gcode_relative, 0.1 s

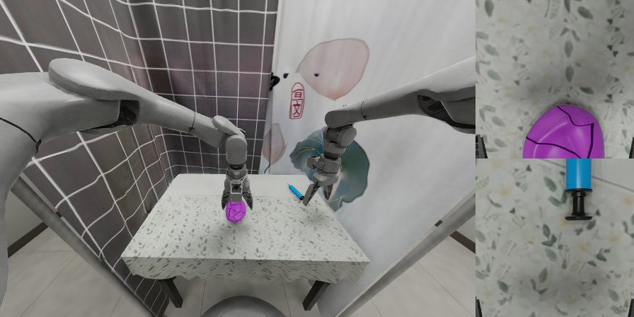R 530 -354 112, -3 -1 -100, 30 -95 0, 119. L 488 31 113, 8 0 -100, 0 100 0, 119. Base. Camera 44 23 614, 88 1 -48, 1 -100 -1

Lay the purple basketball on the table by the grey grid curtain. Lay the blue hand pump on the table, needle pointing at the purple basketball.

M100 (base) 5.1 0.3 0.0
